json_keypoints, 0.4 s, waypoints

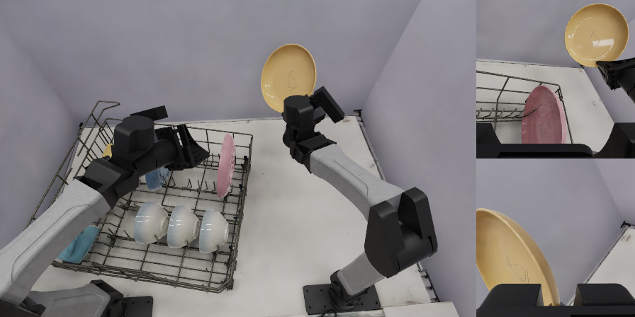R 479 -226 249, 89 -40 -21, -44 -65 -63, 6. L 307 55 270, 67 -60 -44, -35 -77 53, 44. Camera -105 -21 844, 57 -3 -82, -6 -100 0
{"right": {"points": [372.3, -178.5, 274.8, 485.0, -218.0, 257.5, 473.8, -234.5, 241.4]}, "left": {"points": [226.6, 126.9, 322.4, 295.6, 30.0, 286.9, 318.1, 79.2, 253.4]}}

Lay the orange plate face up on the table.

{"right": {"points": [375.3, -257.7, 227.9, 473.9, -295.6, 169.9, 461.3, -300.2, 155.0]}, "left": {"points": [200.5, 129.9, 248.1, 245.6, 18.3, 218.0, 286.8, 59.4, 193.6]}}
